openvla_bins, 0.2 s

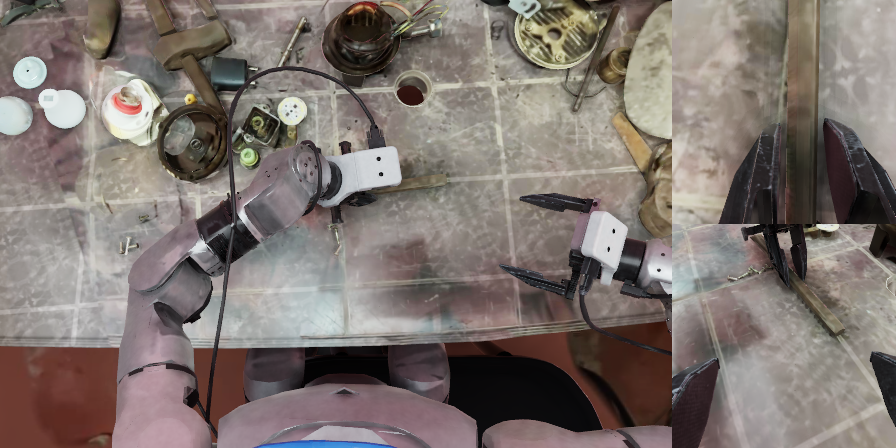R 223 12 592, -85 -24 48, 34 -93 13, 82. L 48 -50 696, 57 6 82, 13 98 -16, 20. Camera 701, -1 -12 -99

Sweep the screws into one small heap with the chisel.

128 128 128 128 128 128 254 102 133 117 128 126 132 0
